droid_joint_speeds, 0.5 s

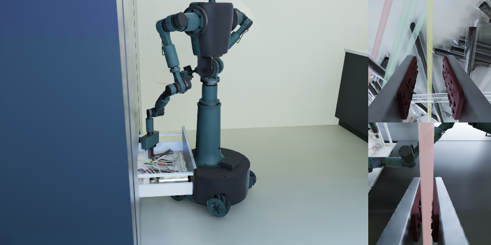R joints 123 -125 131 52 32 -109 -22, 305 2 419, -28 96 0, -1 0 100, 5. L joints -72 -92 110 -65 12 52 -36, 240 383 50, -4 4 -100, 16 -99 -5, 20. Base. Camera -984 1768 943, 54 -77 -34, -82 -57 0

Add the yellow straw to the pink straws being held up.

[0.00, 0.00, 0.00, 0.00, 0.00, 0.00, 0.00, 0.97, -0.03, 0.00, 0.00, 0.08, 0.00, -0.05, -0.01, 0.83, 0.000, 0.000, 0.000]
